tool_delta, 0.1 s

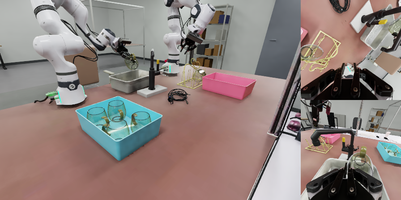R -131 214 1245, 69 50 -52, -54 -12 -83, 7. L 271 143 1309, -39 85 35, -91 -42 1, 31. Camera 429, 0 40 91, 100 -1 0

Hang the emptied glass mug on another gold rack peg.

R525470486497528489493 L506560499496500494515
